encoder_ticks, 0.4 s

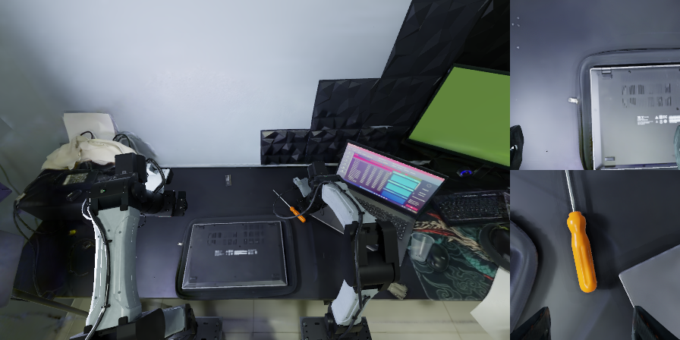R joints 4 102 78 -51 -5 -23, 385 -185 99, 26 11 -96, 46 -89 2, 53. L joints 13 78 97 -83 7 11, 278 270 299, 46 -3 -89, -1 -100 2, 98. Camera -72 -9 852, 66 3 -75, 1 -100 -3
2097,3211,2938,1471,1987,1791,53,2190,2931,3153,1100,2129,2176,98

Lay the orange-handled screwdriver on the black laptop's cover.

2107,3261,2952,1479,1967,1727,52,2190,2931,3153,1100,2129,2176,98
